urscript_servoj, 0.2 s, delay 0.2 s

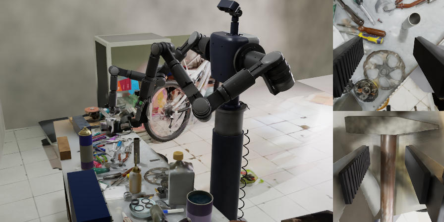R joints -60 58 89 -76 39 101 14, 572 -483 30, 12 14 -98, -31 -93 -18, 38. L joints -147 -95 137 -94 -40 117 -23, 554 127 290, 20 -15 -97, -68 -73 -3, 55. Camera 994 1675 901, -32 -88 -34, -94 35 0
servoj([-1.0394, 1.0092, 1.5502, -1.3233, 0.6760, 1.7698, 0.2467]) # right
rq_move(124) # right
servoj([-2.5595, -1.6616, 2.3972, -1.6367, -0.7016, 2.0471, -0.3936]) # left
rq_move(68) # left

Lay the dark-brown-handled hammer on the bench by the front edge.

servoj([-1.0558, 1.0152, 1.5492, -1.3083, 0.6718, 1.7398, 0.2380]) # right
rq_move(151) # right
rq_move(63) # left
